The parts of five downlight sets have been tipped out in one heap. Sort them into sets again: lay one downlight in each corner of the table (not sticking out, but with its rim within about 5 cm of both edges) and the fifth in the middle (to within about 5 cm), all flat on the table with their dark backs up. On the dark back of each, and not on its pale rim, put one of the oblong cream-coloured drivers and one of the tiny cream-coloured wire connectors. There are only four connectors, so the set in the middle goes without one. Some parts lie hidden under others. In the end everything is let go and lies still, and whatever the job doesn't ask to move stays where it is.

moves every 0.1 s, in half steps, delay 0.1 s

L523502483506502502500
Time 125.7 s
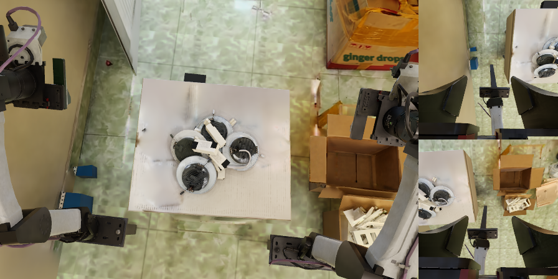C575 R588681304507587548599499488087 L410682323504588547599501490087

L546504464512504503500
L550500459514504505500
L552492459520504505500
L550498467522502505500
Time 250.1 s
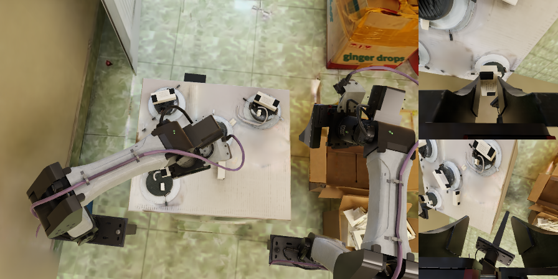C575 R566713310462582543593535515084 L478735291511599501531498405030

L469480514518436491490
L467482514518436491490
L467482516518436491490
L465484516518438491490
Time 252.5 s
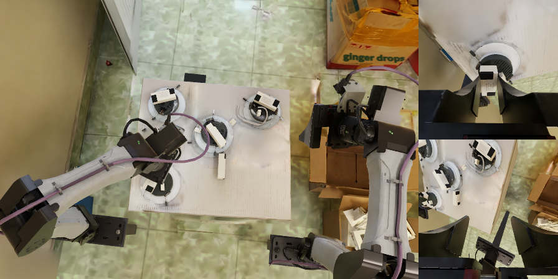C575 R566713310462582543593535515084 L462746289505599512589501455030

L502494510506498498490
L502494510506498498490
L502494510506498498490
L502494510506498498490
L502494510506498498490
L502494510506498498490
L502494510506498498490
L502494508
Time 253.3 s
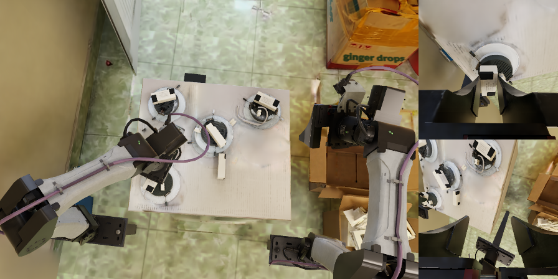C575 R566713310462582543593535515084 L462746289505599512589501455030

L500494506
L500494506
L500494504
L500494504
L500494504
L500494504
L500494504
L500494504
L500494504
L500494504
L500494504
L500496502
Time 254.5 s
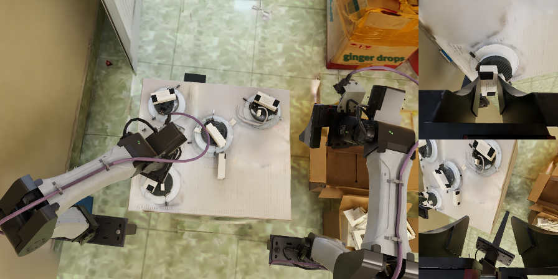C575 R566713310462582543593535515084 L462746289506599513590501455030

hold
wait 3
L500504502
L500508502498502500490
L500514504
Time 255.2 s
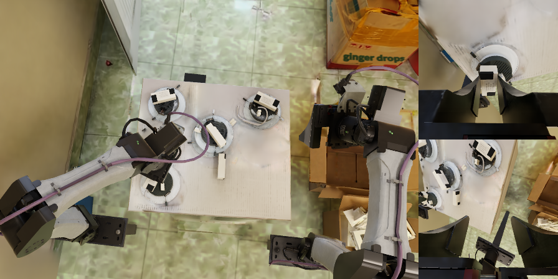C575 R566713310462582543593535515084 L462746290506599514590501456030

L500520504
L498522500
L496526496494504502490
L496524496494504502490
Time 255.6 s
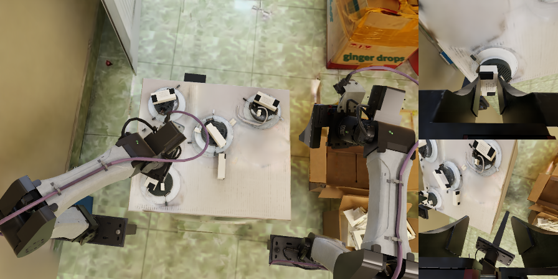C575 R566713310462582543593535515084 L463746291507599515590500456030

L496522496494504502490
L498520494494504504514
L498520492492506504511
L496518492492506504510
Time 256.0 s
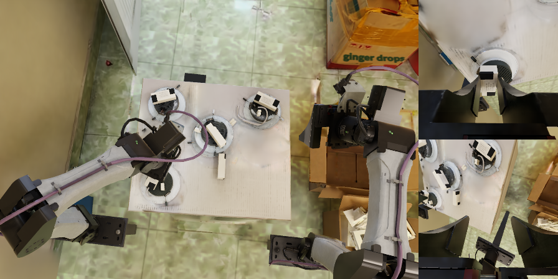C575 R566713310462582543593535515084 L463747291508598516590500457041

L496518492492506504500
L498518492492506504500
L496518492492504504500
L496494492492504504500
L496470492492504504500
L498446494496506502511
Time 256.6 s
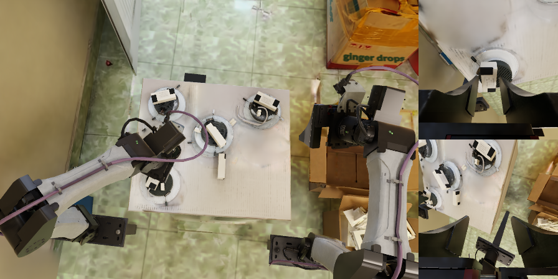C575 R566713310462582543593535515084 L463747291507599515590500457041

L500424494498508500511
L502428496506520502512
L502440494512530507505
L506460504520540509500
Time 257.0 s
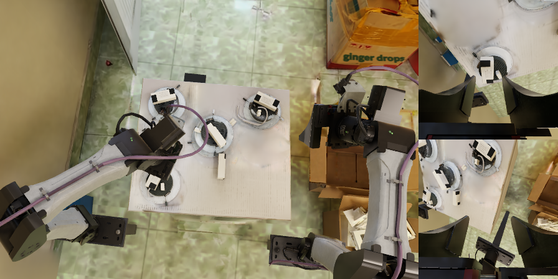C575 R566713310462582543593535515084 L465736293511597520589500454056

L517470513526546509500
L521480525530548507500
L526486531532548504500
L528494533532550502493
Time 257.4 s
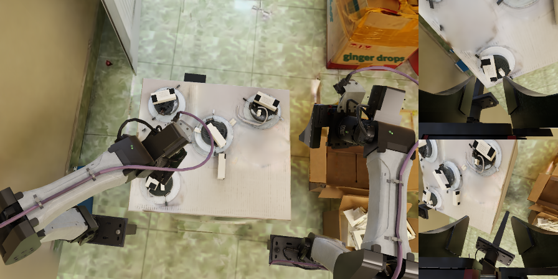C575 R566713310462582543593535515084 L466734294512595528577509437056

L525504529530550505493
L523508527530550507491
L529504527530552505495
L536498530532552502493
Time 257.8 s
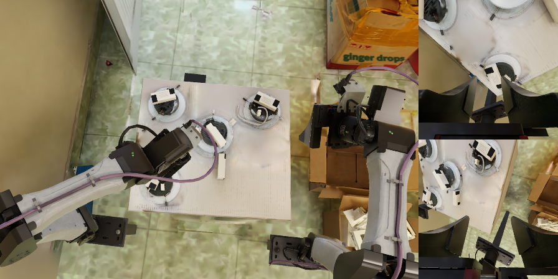C575 R566713310462582543593535515084 L468735297517591537561519423045

L538494530534552500495
L540494530534552500493
L540496530534552500495
L544494530534552500493
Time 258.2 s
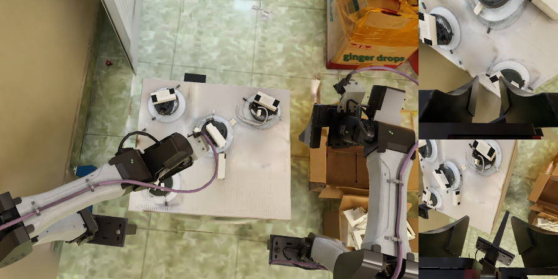C575 R566713310462582543593535515084 L471735300526586544543530415037

L546494530534554498495
L549492528534554498493
L551490525532556496500
L553490525532556494493
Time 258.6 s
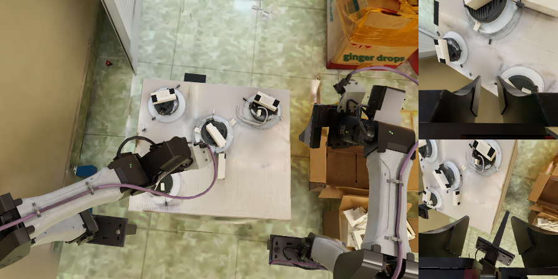C575 R566713310462582543593535515084 L474736304534580549523543413029

L555490525530558493495
L553490527530556493493
L552488531532554492500
L550490532532554492494
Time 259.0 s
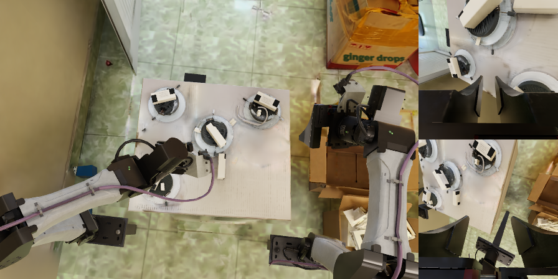C575 R566713310462582543593535515084 L478737307545575549503553415021

L551494527532556494500
L553504523532558496500
L553514519530558499500
L547516512522546499500
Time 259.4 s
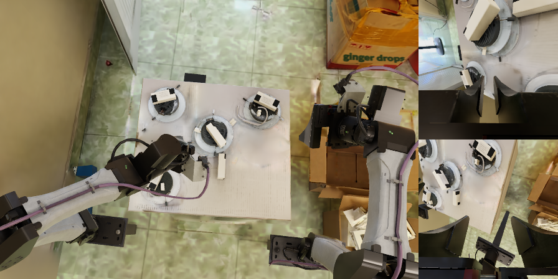C575 R566713310462582543593535515084 L481738311555569547485564424018

L543516512520542497500
L543510512518538495500
L539512512518536495500
L535514510514530495500
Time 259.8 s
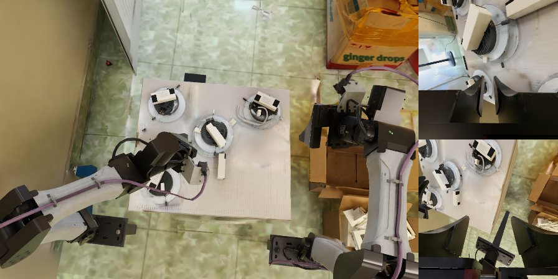C575 R566713310462582543593535515084 L484741314561567543474568432018

L531512511510524494500
L529512511508520494500
L526512509506516494500
L524514507504514496500
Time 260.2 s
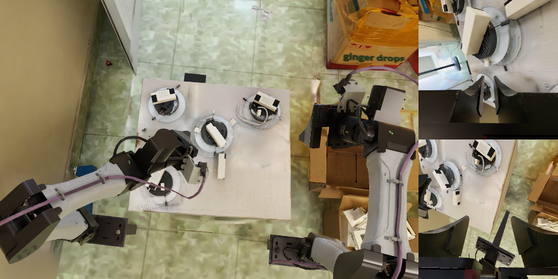C575 R566713310462582543593535515084 L485742316563565542470571436018

L522512503502512496500
L520508501502512496500
L520504499502512494500
L520504499502510494500
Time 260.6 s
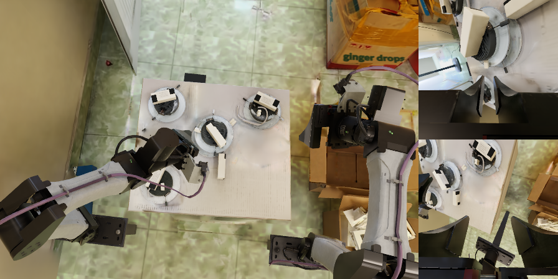C575 R566713310462582543593535515084 L486743316564565542470571436018

L518504499502510496500
L518506497502510496500
L516506497500510496500
L516506497500510496500
L516506497500510496500
L516506497502510496500
L516506497502510496500
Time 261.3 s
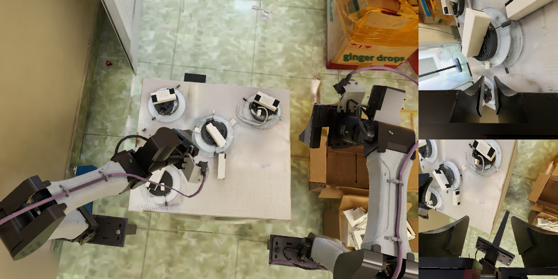C575 R566713310462582543593535515084 L486743316565564541470571437018

L514506497502508498500
L512506497500508498500
L510508498500506498500
L510508498500506498500
L510508498500506498500
L510506498500506498500
L510506498500506498500
L510506498500506498500
L510506498500506498500
L510506498500506498500
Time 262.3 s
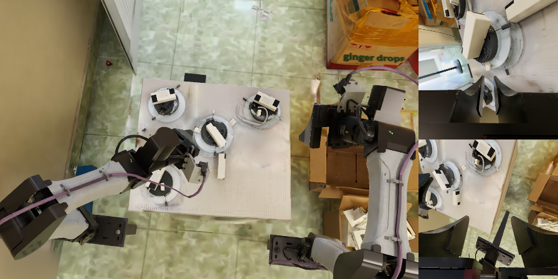C575 R566713310462582543593535515084 L487743316566564541469572437018

L508506500
L506502500
hold
hold
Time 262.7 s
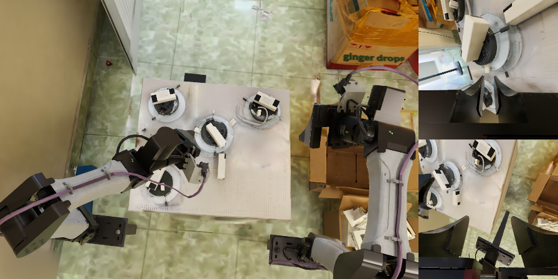C575 R566713310462582543593535515084 L488744316567563539469572438018

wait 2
L506498504494494494500
L508498508489488489500
L510496507489488489500
L513492511489488487500
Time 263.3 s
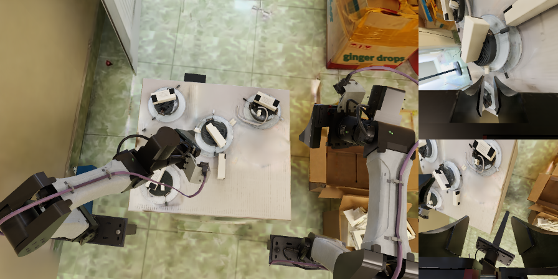C575 R566713310462582543593535515084 L488744316567563539471571436018

L517490513489488487500
L515492513491490488500
L513494511494492490500
L513486511498494492500
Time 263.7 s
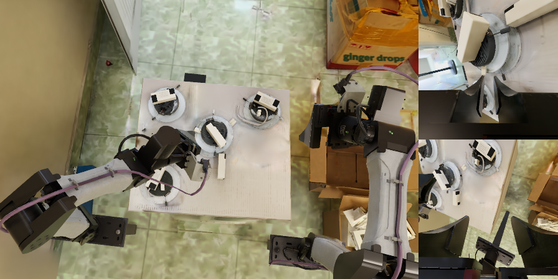C575 R566713310462582543593535515084 L488747316567564539474568432018

L513484511498496492500
L512484509500496492500
L512484509500496492500
L512484509500496494500
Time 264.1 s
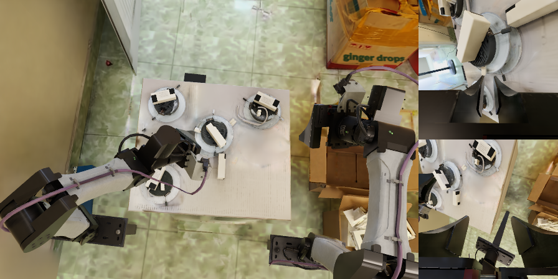C575 R566713310462582543593535515084 L488746317567563539475569432018

L510486507498496494500
L510486507498496494500
L510486507498496494500
L510486507498496494500
L510486507498496494500
L510486507498496494500
L510486507
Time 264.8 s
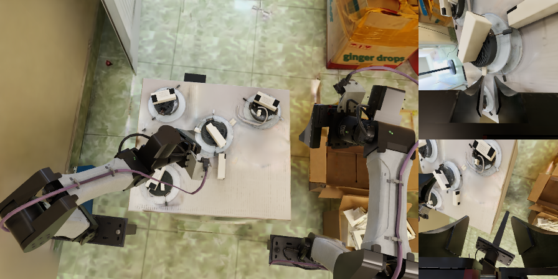C575 R566713310462582543593535515084 L489746317568562539477568431018

L508488508
L504492506
hold
hold
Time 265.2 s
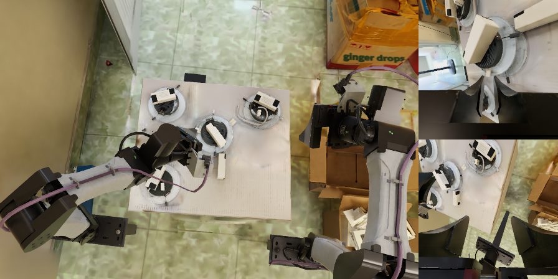C575 R566713310462582543593535515084 L490745318569561540479569430018

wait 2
L502504504
L502508508
L503510512
L505508514
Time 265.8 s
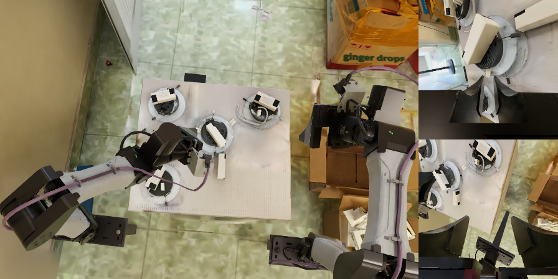C575 R566713310462582543593535515084 L490746319568562539479568429018

L507504514
L507504512
L504504510506502498500
L504500508506502498500
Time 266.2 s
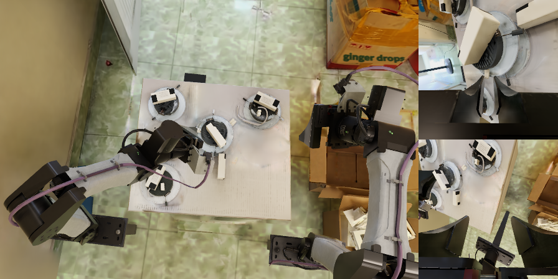C575 R566713310462582543593535515084 L490748320567563539479567429018

L502498506506502500500
L502496504
L500498502
hold
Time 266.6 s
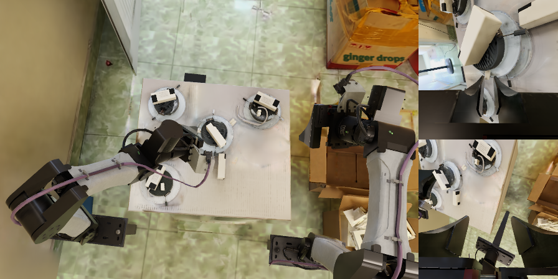C575 R566713310462582543593535515084 L490748321568562539479567429018

L500498502504502500482
L500498502504502500482
L500498502504502500493
L500498500504502500494
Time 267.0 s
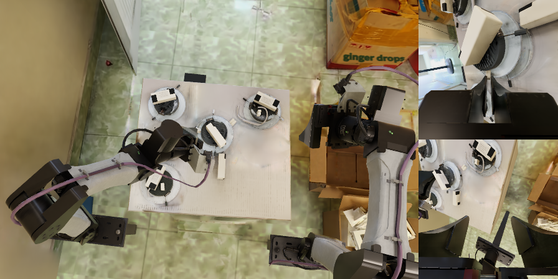C575 R566713310462582543593535515084 L490748321568562539480567429007

L500498500504502500494
L500498500504502500494
L500478492
L497458482
L501426478
L503398480504498496494
L492406492492490494494
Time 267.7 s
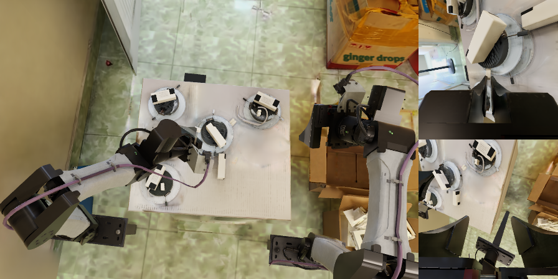C575 R566713310462582543593535515084 L491739320570559540481570431007

L470432503476480497494
L449478513462472502494
L441506517452468502494
L439524515448468501494
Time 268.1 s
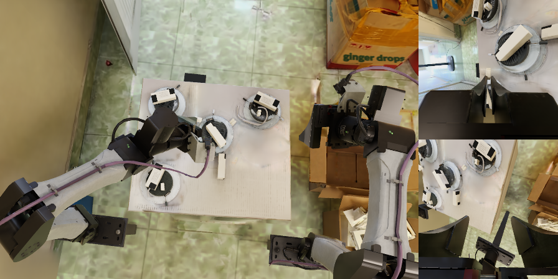C575 R566713310462582543593535515084 L488729325568560543493563423007

L445532513446470501494
L451540512444472501494
L452544510442472499494
L452536508444472497494
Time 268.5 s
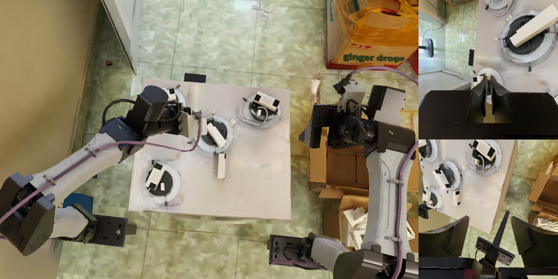C575 R566713310462582543593535515084 L480731332562567540509545411007

L452528508446470495494
L454520508446470495494
L456520506446472495494
L458526504446472495494
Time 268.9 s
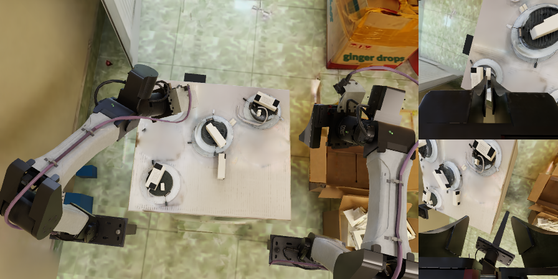C575 R566713310462582543593535515084 L474732339559572536526525407007

L460534498444472495494
L470544493452476494494
L479548489462482494494
L489540483472488495494
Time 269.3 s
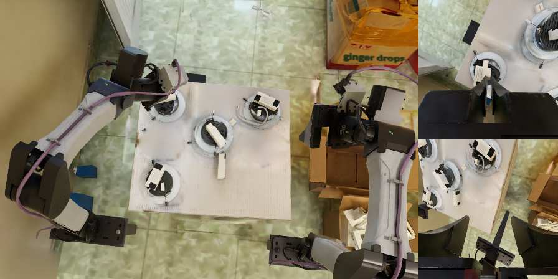C575 R566713310462582543593535515084 L468736344557576531540507409007

L495536478480496497494
L497532478486500499494
L497532478488502501494
L497538478490502500494
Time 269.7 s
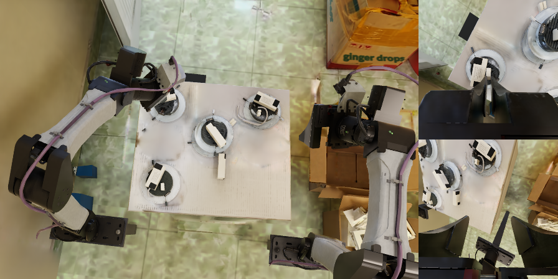C575 R566713310462582543593535515084 L468739344558576529542502409007

L495540476490502502494
L495538476490502502494
L493540474490504502494
L493542474492504504494
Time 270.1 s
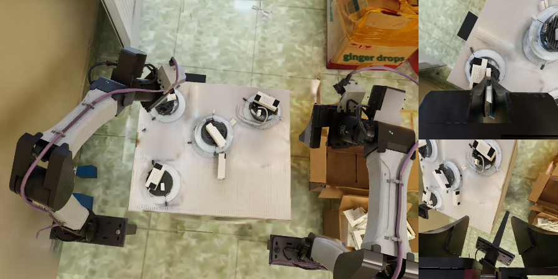C575 R566713310462582543593535515084 L468740344558576529542502409007

L493540474492504504494
L493534476492504504494
L495530478492504502494
L495528478492504502494
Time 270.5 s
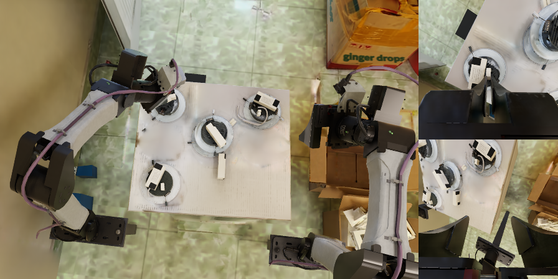C575 R566713310462582543593535515084 L468742344558576528542502409007

L493528476492504504494
L493528474492504504494
L493528474492504504494
L493528474492504504494
L493528474492504504494
L493526476492504504494
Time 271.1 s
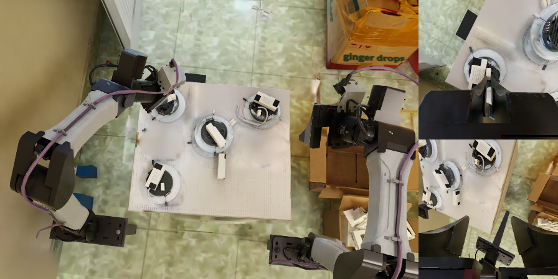C575 R566713310462582543593535515084 L468743343558576528542501409007

L495522480492504502494
L495516484494504502494
L495516484494504502494
L495516484494504502494
L495516484494504502494
L495516484494504502494
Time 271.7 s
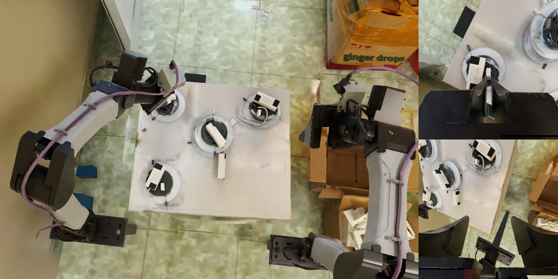C575 R566713310462582543593535515084 L468743343558577527542501409007

L495516484494502502494
L495514486494502502494
L497508488
L498506492
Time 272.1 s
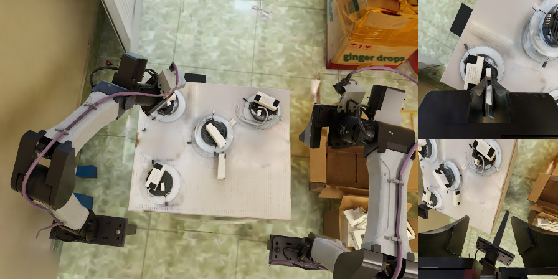C575 R566713310462582543593535515084 L467745342558577526541500409007

L498504492
L498504492
L498504492
L498504492
L498504492
L496508492
L494512492
L492516494
L492518496
L496514498
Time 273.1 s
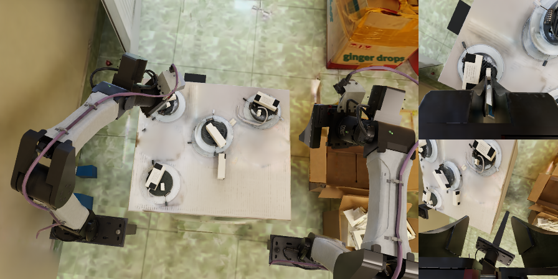C575 R566713310462582543593535515084 L466747341558578524541499409007

L498510500
L502504504502500500514
L502500506504500500510
L502500506504500500508
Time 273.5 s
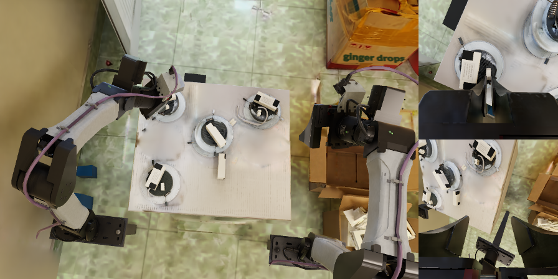C575 R566713310462582543593535515084 L466748340557579523541498409017

L502498506
L502498506
L502498508
R472500503500498494500 L502474506
R442502507500494490500 L502452506
R420506512499494484500 L502430506504498498511
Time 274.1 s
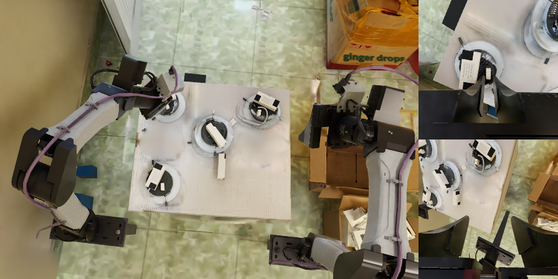C575 R563714310462583542593534517084 L466748339557579522541497409017

R415508518501496482500 L502408510508498496511
R427510522501502480500 L503392514512496493507
R431510529503506480500 L494394504508488494507
R432510535503506482500 L486404495502482492507
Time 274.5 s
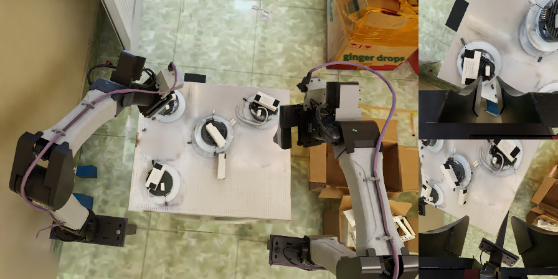C575 R547715310465586537593528525084 L466740340557579523541497409029

R428506544507506482500 L477414487496474492505
R454496542509508486500 L482432491496478494500
R454498540509508486500 L479434489494476494510
R448504537507508486500 L473432487494472492510
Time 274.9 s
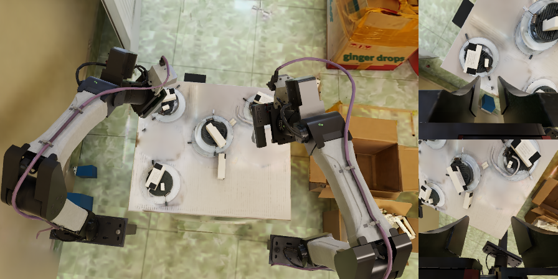C575 R536717312469589534594522527084 L462735337556579524548492413037

R428512536505504484500 L465424484492466492506
R443508529505504488500 L474430491498472494500
R447510525505504484500 L473432487496472494512
R445512523503504482500 L471434483494470494512
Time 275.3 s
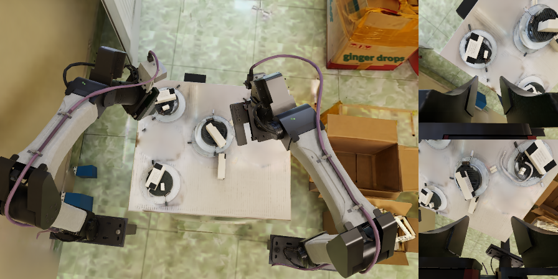C575 R525721314474591532594517529084 L458730335555579526558487419047

R435516519501502478500 L465430484492466494507
R428530512497500476500 L459420480492462494512
R438538507495502474500 L457418478492460494511
R452534508495504476500 L461424480492464496507
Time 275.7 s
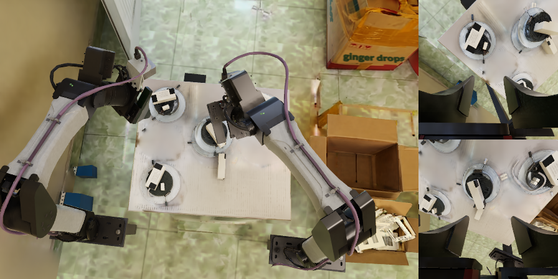C575 R512725316480593530594510534084 L453724331553580528568479430065

R457540512499504478500 L457424476490460496512
R465540516503504482500 L457426474490460496511
R471538517505504484500 L459432474490462498507
R481536517505504488500 L457442476490464498510
